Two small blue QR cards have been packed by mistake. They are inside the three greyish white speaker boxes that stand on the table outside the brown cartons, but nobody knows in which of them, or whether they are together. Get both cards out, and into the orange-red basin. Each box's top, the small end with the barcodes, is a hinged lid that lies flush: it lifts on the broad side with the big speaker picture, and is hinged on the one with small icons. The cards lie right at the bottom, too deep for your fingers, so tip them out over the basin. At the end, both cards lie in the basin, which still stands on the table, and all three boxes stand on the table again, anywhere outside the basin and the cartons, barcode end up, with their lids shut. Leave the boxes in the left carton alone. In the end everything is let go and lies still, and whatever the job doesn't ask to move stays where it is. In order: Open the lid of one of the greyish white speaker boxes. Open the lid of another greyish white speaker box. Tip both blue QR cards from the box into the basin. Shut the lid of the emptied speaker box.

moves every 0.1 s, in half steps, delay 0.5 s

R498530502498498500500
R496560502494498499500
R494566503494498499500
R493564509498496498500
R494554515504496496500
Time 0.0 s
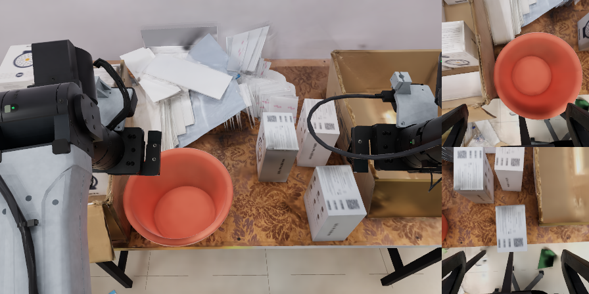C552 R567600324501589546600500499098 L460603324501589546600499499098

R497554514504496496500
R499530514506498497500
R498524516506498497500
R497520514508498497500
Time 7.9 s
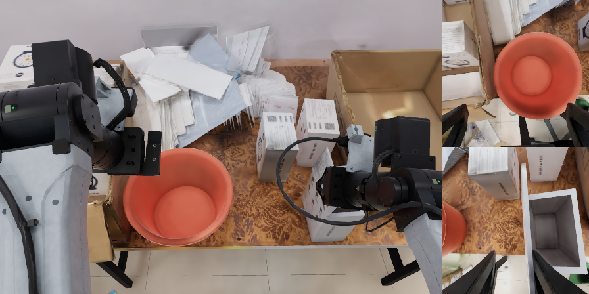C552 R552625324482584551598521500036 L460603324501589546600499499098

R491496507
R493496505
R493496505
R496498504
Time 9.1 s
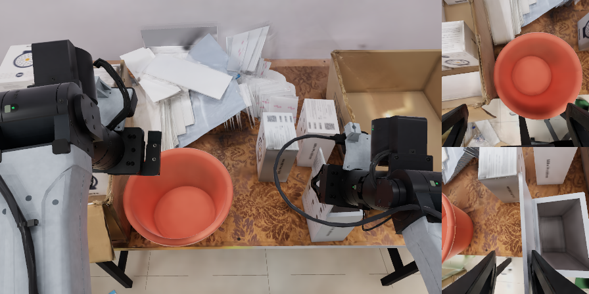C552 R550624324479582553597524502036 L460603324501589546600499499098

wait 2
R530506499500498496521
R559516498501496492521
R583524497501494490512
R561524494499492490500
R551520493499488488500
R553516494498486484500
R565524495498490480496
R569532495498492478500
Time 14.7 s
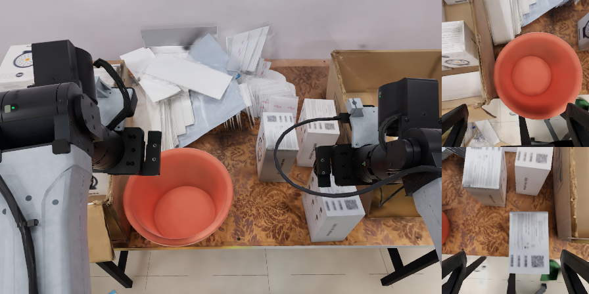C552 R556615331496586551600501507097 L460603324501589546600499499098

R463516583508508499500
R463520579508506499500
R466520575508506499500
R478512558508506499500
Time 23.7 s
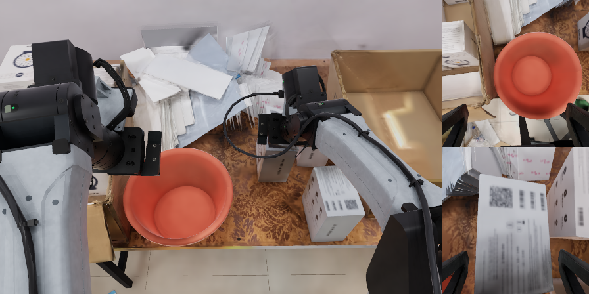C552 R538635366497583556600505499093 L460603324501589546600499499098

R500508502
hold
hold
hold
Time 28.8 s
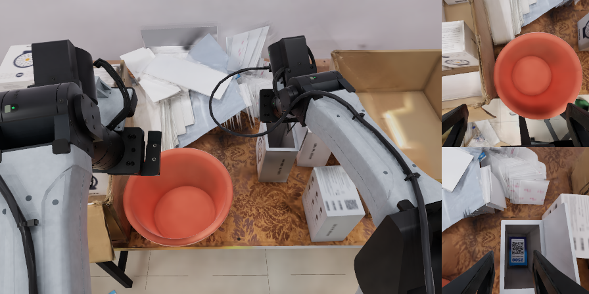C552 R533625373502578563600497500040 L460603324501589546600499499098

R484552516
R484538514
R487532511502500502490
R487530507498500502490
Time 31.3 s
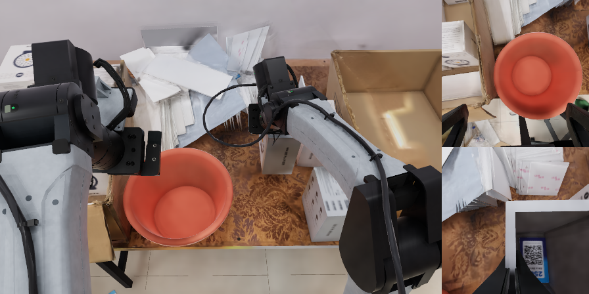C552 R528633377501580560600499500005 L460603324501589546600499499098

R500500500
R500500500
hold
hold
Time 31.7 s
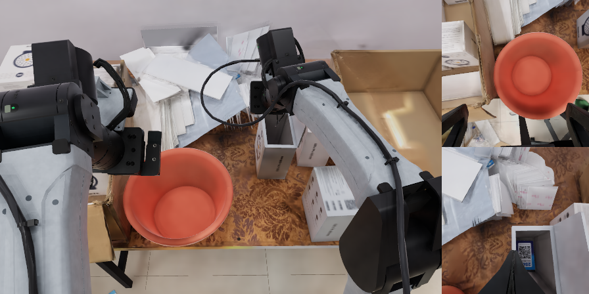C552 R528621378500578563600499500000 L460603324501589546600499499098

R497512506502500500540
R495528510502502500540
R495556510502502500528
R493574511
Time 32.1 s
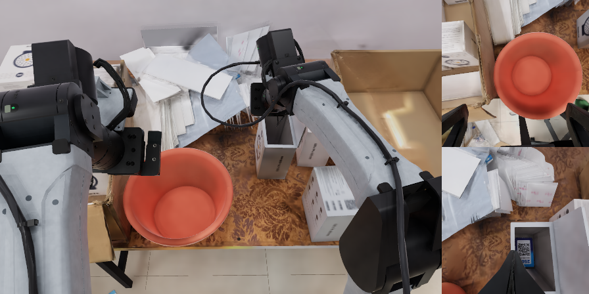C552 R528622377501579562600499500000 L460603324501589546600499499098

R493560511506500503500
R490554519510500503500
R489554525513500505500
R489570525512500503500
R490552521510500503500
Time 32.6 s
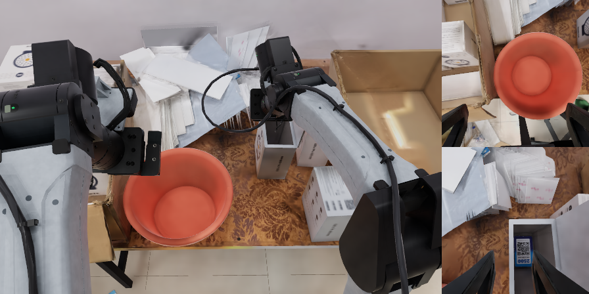C552 R529630376502580559600498500041 L460603324501589546600499499098

R490536523510500503500
R490522521510500503500
R492514517510500503490
R493512513506500503490
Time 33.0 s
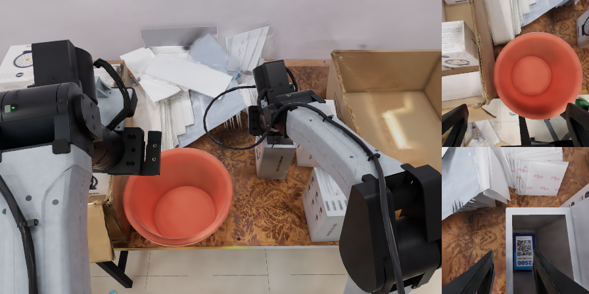C552 R529641376502580559600498500041 L460603324501589546600499499098

R493510509504500502494
R493506509
R493506507
R493508507
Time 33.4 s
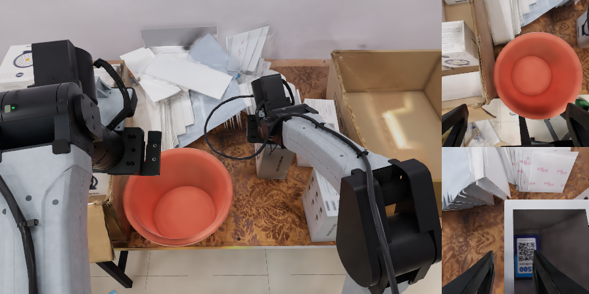C552 R529646378502579561600498500039 L460603324501589546600499499098

R495508506502500502468
R496506504500500500468
R496502500500500500488
R500502500500500498495
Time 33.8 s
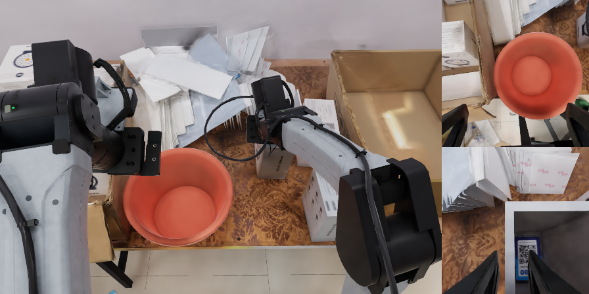C552 R529646378501578562600499500032 L460603324501589546600499499098

R500502500500500500495
R500502500500500500495
R498480500
R500458498
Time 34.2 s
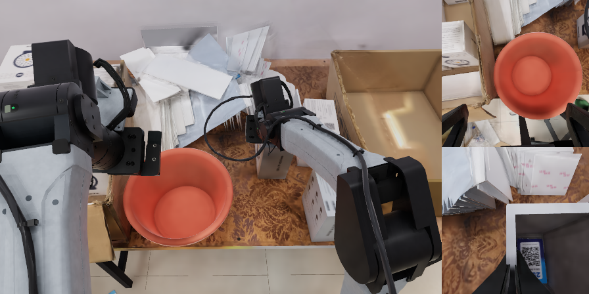C552 R528647379501578563600500499005 L460603324501589546600499499098

R500412498
R500368500
R499332506506500501496
R499358508510500501496
R502366498508500501496
R505418488
R507438489
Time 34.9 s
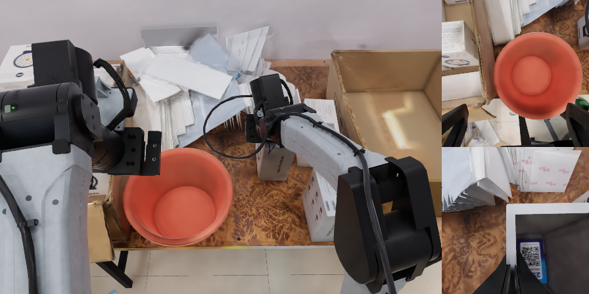C552 R528643378502581559600498499005 L460603324501589546600499499098

R504452496506500501496
R504456500508500501496
R503452506512500501496
R501448508514500503496
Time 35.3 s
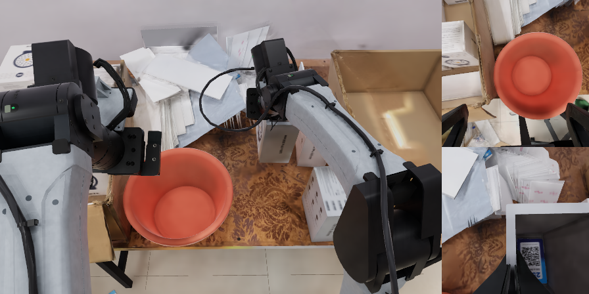C552 R527626380501580560600499499005 L460603324501589546600499499098

R501448510514500503496
R501456508512500503496
R504466502510500501496
R504478498
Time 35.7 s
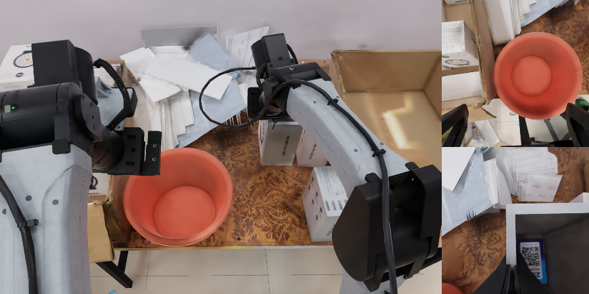C552 R528627378502582558600498499005 L460603324501589546600499499098

R504482498
R504484498
R504488498
R502496500
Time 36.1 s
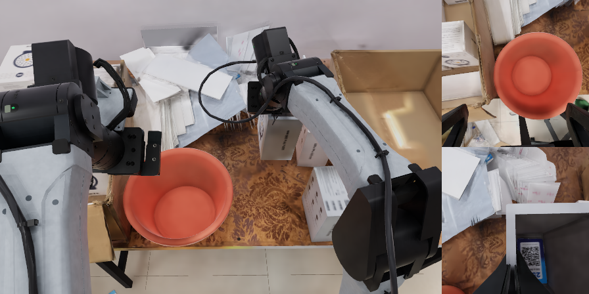C552 R527623379501580561600499499005 L460603324501589546600499499098

hold
R502508502
R502508502
R502508500
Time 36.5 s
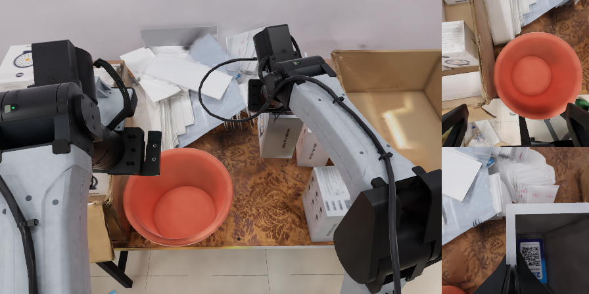C552 R527620379501578562600499499005 L460603324501589546600499499098

R500508500
R500506500
R500504500
hold
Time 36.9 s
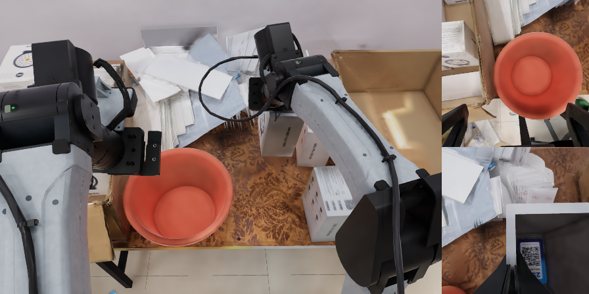C552 R527619379501578563600499500005 L460603324501589546600499499098

hold
R474484499499500510496 L488498497500496500500
R450468499500498518496 L474496495500494500500
R432450499501498524496 L467494492502490500500
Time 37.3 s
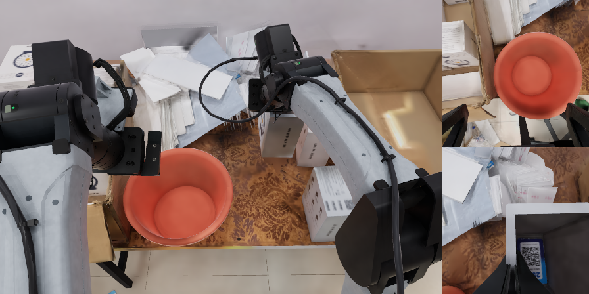C552 R528620379501578563600499499005 L460603324501589546600499499098

R410448494503498532496 L457490489502488500500
R403464490498500536496 L455488487502490500500
R405486486494500538496 L451486485502490498500
R405490486492502539496 L450486481502488498500
R405486488494504542496 L446488476502488498500
R411482490496504542496 L452488477502490498500
R407476490499506544496 L450486475502488498500
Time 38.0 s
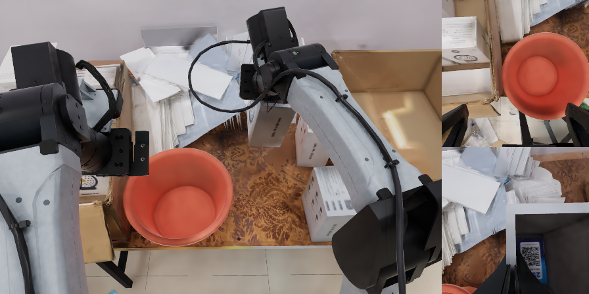C552 R519609379494573568600509500005 L454603323497589546600500506098

R402472492501506548496 L449484470504488498500
R416470497503506545496 L456488475502490498500
R410462498507506551496 L457488471502490500500
R408458498508506555496 L455488467504488500500
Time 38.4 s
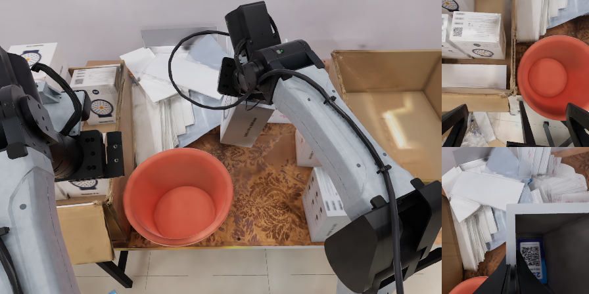C552 R507605376483571569597524499005 L444601319492588547599500516098

R424466498507504545496 L465490474504492498500
R418460491509502549496 L471490475504492498500
R417448489510504555496 L476486477504494500500
R407440486513504564496 L484488484
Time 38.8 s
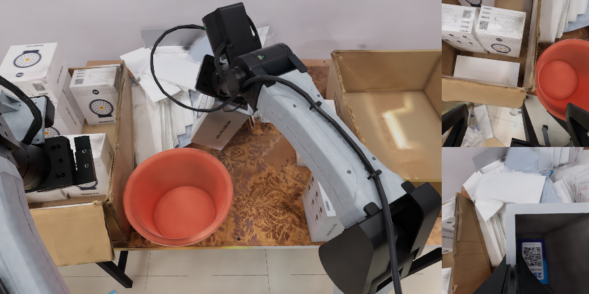C552 R494602373473566570591542496005 L435599314486587547596500527098

R401430481517502568496 L491492491
R402426479521502571496 L502496500
R406422478522502573496 L504498502
R412422477524502575496 L504498502
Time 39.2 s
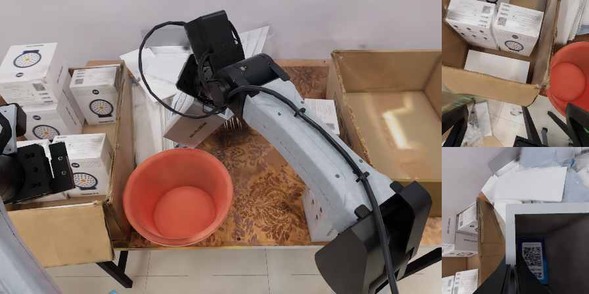C552 R484602373465560572582557493005 L428598309482586547594501535098

R414422473526502577496 L502498502
R421422465526502577496
R424420460526500579496
R429422452526498581495
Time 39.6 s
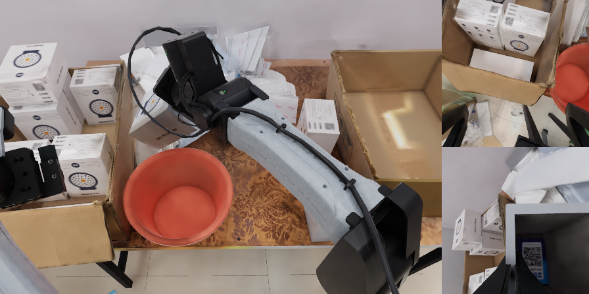C552 R470601369454548575567574494005 L426597307481586547593501536098

R410430436525488589495
R398438421520480595495
R387446408517470600495
R389446414513464586495
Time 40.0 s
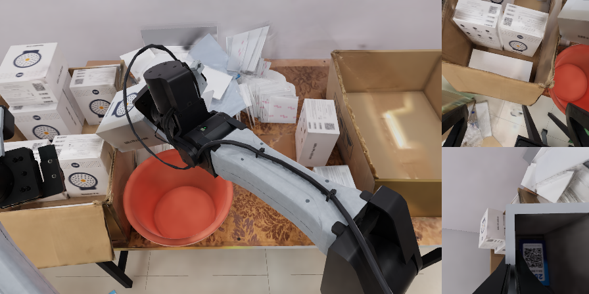C552 R463602365450532580549587497005 L427597308482586548594500535098

R395452410511458588495
R401458409509456587495
R446476426507468583495
R483486452504480579495
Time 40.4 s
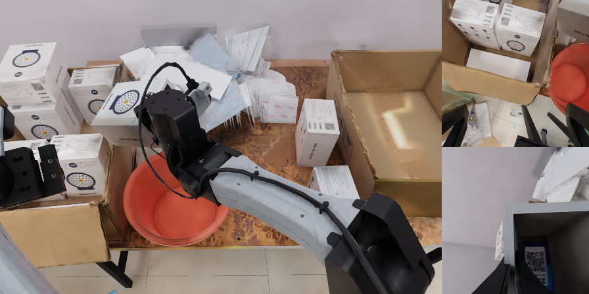C552 R463601362455515588534594502005 L427597308482586548594500535098

R507488471500486576495
R517484474500488578495
R524476480500488576495
R524474482500486572495
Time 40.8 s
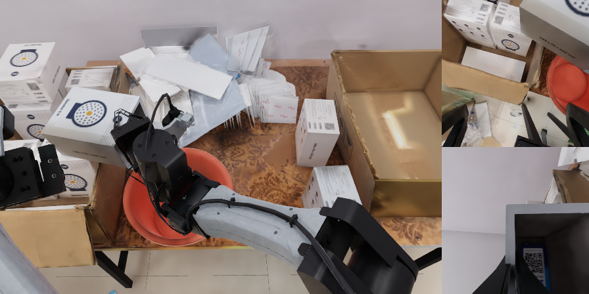C552 R449601347440493580498600507005 L427597308482586548594500535098

R520474482501486562495
R518476486502486555495
R515480490503486547495
R513486493502486540495
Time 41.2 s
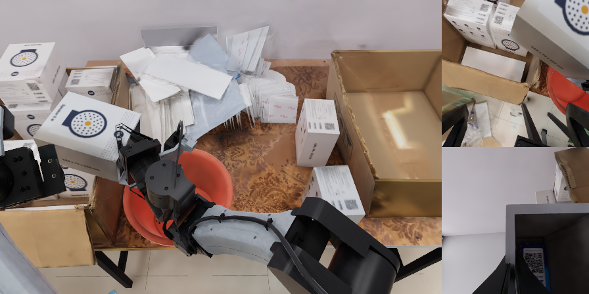C552 R452605345444481580472596503005 L427597308482586548594500535098

R511492493500486536495
R513496495500488534495
R512500497501488530495
R506500497501488524495
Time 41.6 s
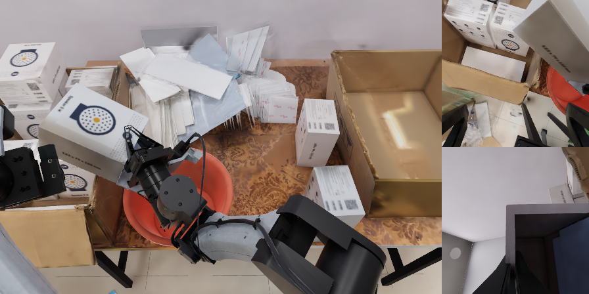C552 R456604344448470580452588502005 L427597308482586548594500535098

R500500496502490518495
R494498495502490514495
R493498493503490512495
R490502495503490510495
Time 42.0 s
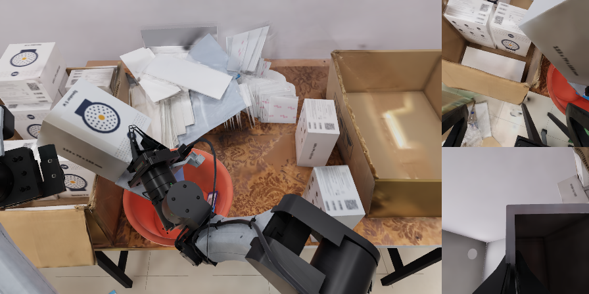C552 R458603344451464580441581500005 L427597308482586548594500535098

R490502495503488508495
R490500495503490506495
R493492493503490506495
R497482492505494509495
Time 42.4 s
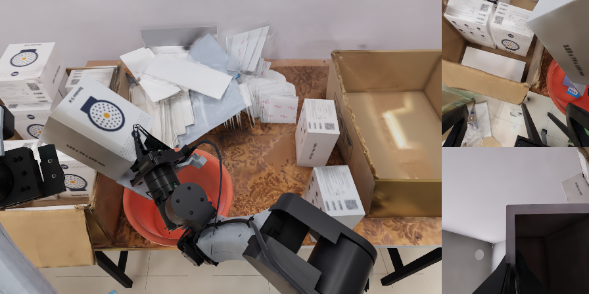C552 R459603344452463580439579500005 L427597308482586548594500535098

R501480494505496507495
R505482494505498507495
R504482496505500507495
R506482497505502507495
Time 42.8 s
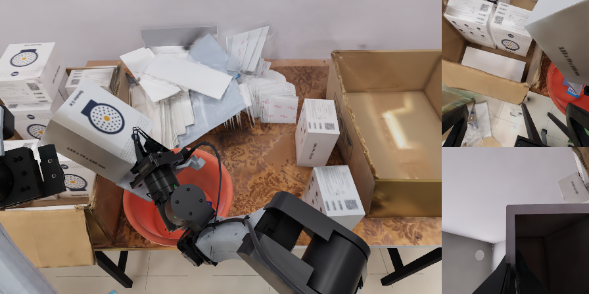C552 R458605344451464579438578497005 L427597308482586548594500535098

R506482497505502507495
R506482497505502507495
R508482499505502507495
R508482497505502507495
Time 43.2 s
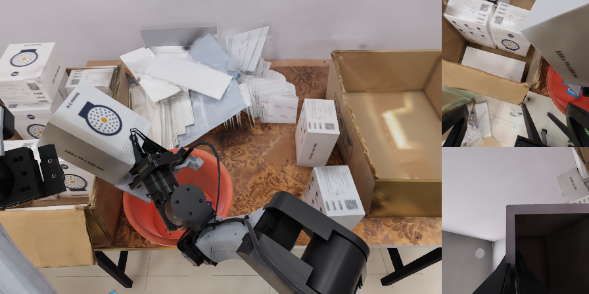C552 R457605344449463578438578496005 L427597308482586548594500535098

R506482497505502507495
R506482497505502507495
R506482497505502507495
R506482497505502507495
R506482497505502507495
R506482497505500507495
R506482497505500507495
R506484497505500507495
R506484497505500507495
R515480510503500490495
R526478521503500474495
R533478530502500458495
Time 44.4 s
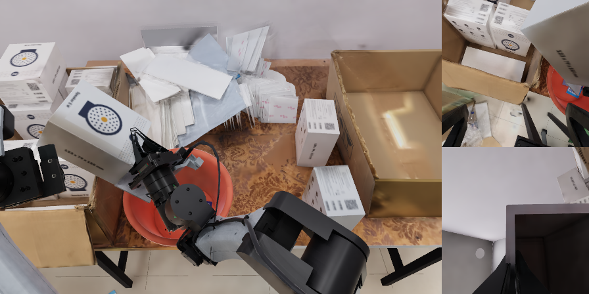C552 R457605344449463578438578496005 L427597308482586548594500535098

R533482532498500443495
R523504527491496433495
R513532526484494424495
R507554527480492419495
R511560529478494419495
R517552528478494419495
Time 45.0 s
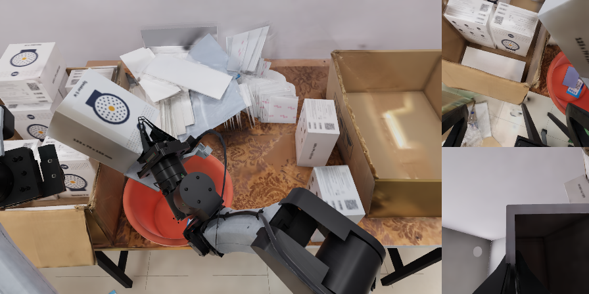C552 R463599348450462578442581502005 L427597308482586548594500535098

R526542523480494423495
R534534518480494425495
R539532512480494425495
R545534509480494425495
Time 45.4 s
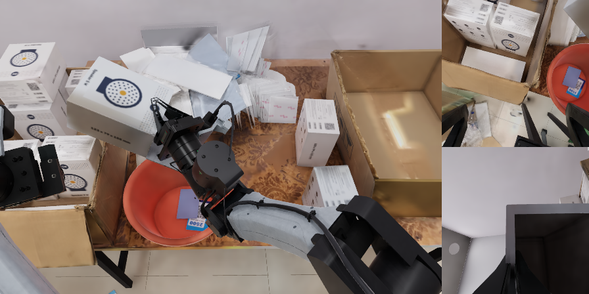C552 R469595353443474578464593505005 L427597308482586548594500535098

R550538507478492425495
R556542502478492425495
R559544498478492427495
R563546493478492427495
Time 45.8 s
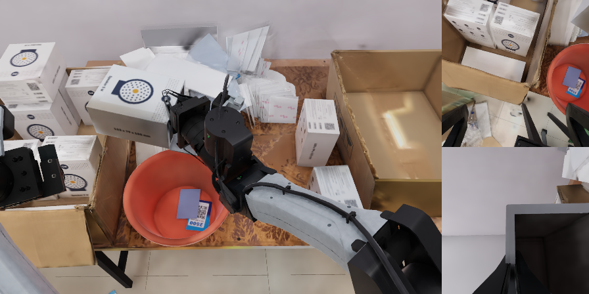C552 R474595360439494579494600503005 L427597308482586548594500535098

R566546489476492427495
R568548487476492427495
R568556487476492427496
R568572487472492427496
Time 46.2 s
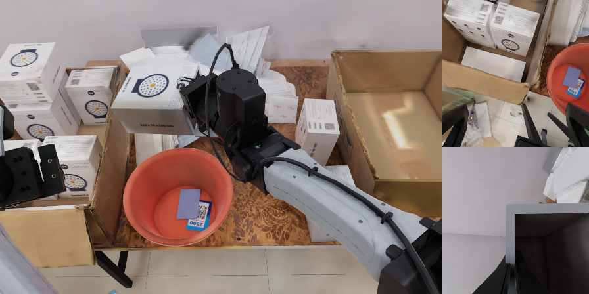C552 R482593367442515580527596501005 L427597308482586548594500535098

R568592489468492426496
R568604489466494424496
R570606487466494424496
R570604483466494424496
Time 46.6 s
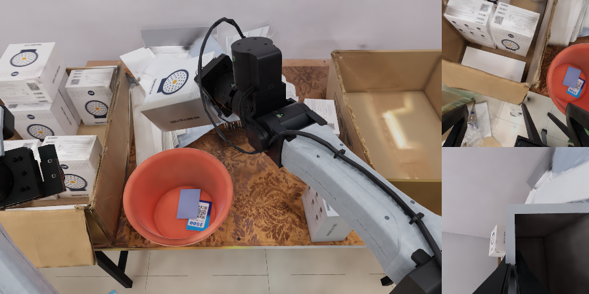C552 R491590370447528580549587502005 L427597308482586548594500535098

R572598482468494426496
R571600477468496426496
R569604475466496426496
R565612473464496426496
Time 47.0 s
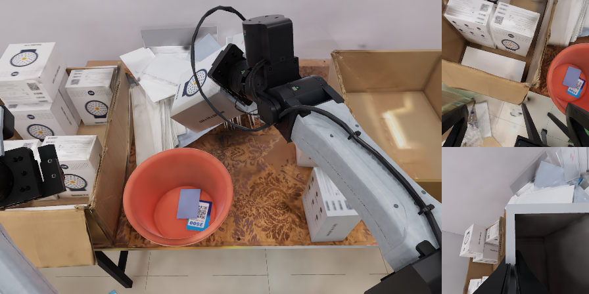C552 R499592373456543579571570502005 L427597308482586548594500535098

R563616471462496426496
R558626462460496425496
R553630455458496425496
R545634453462498440496
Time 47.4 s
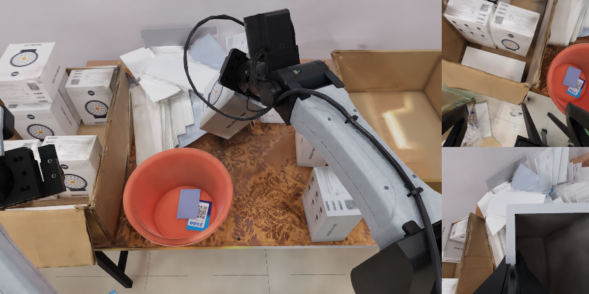C552 R507599377471557577590544501005 L427597308482586548594500535098

R536640449467498454496
R532646447469500467496
R529640451473500475496
R527614457478500480496
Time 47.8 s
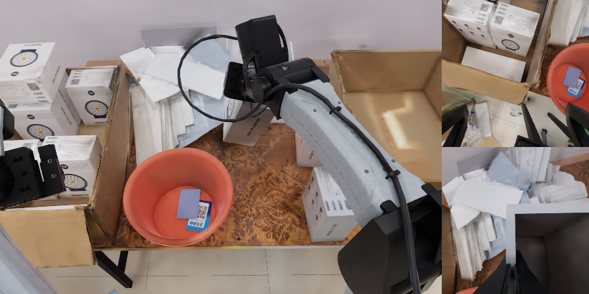C552 R512609379485566574598522500005 L427597308482586548594500535098

R522592464484500482496
R522580464484500482496
R522566462482502482496
R525568458480502482496
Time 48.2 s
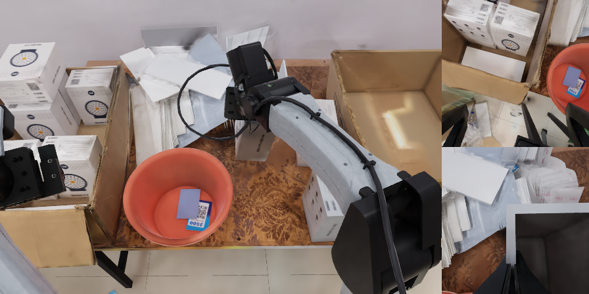C552 R514628377495573568600507500005 L427597308482586548594500535098

R525572456478502480496
R527580453474502479496
R527582451472502479496
R525580450474500479496
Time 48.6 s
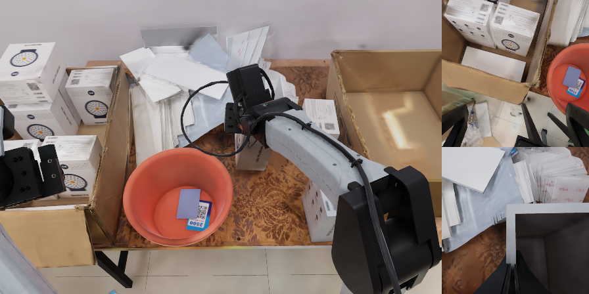C552 R514634378494572569600507500005 L427597308482586548594500535098

R525576450472500479496
R525578450472502479496
R525576450472502479496
R527574451472502479496
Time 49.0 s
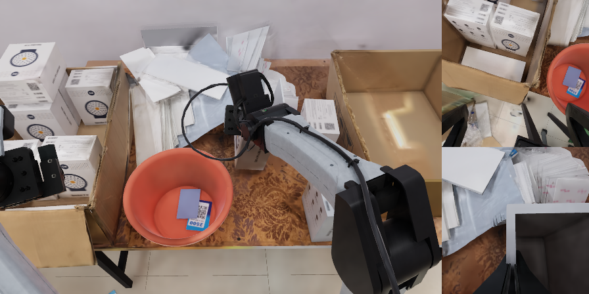C552 R514636379494570571600508500005 L427597308482586548594500535098

R528574447472502479496
R528570447472500479496
R528566447472500479496
R526562448472500479496
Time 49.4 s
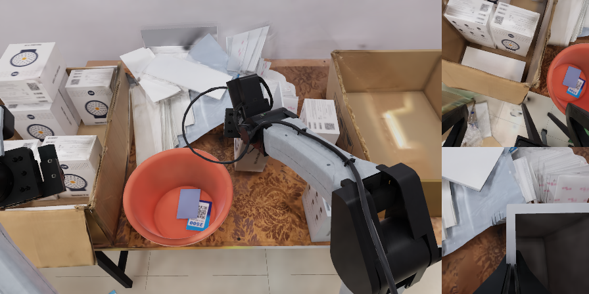C552 R514638379494570571600508500005 L427597308482586548594500535098

R526560448472502479496
R525556450472502481496
R523550454474500483496
R520542460477500486496
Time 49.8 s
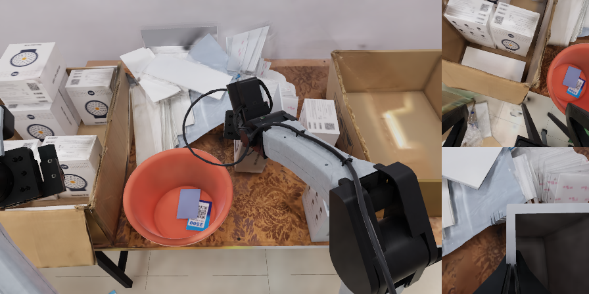C552 R514640379494570572600508500005 L427597308482586548594500535098

R518534468481500490496
R513524473485500492496
R508516481488500495496
R505510487492500497496
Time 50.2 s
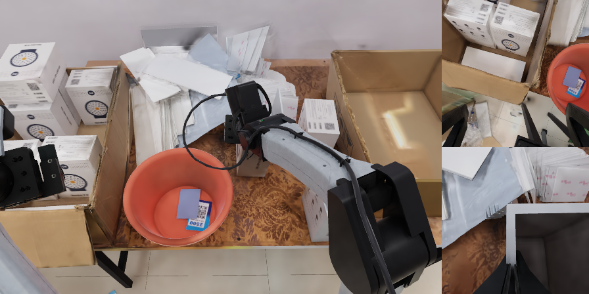C552 R515643377498572569600504500005 L427597308482586548594500535098

R503506492
R503506492
R503506492
R503504492
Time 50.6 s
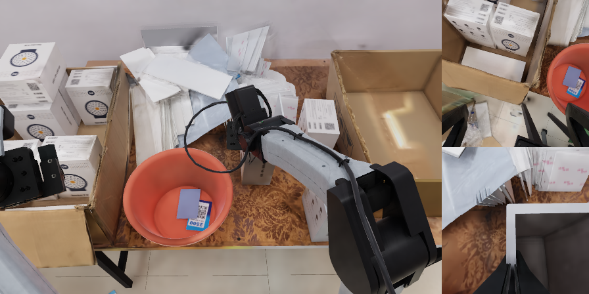C552 R517647374500576564600500500005 L427597308482586548594500535098

R503506492
R503504492
R503504492
R503506492
R503504492
R503504494
R503504494
R503504494
R503504494
R500504496496500500530
R500504496496500500530
R498500502500500502521
R493492513506500505500
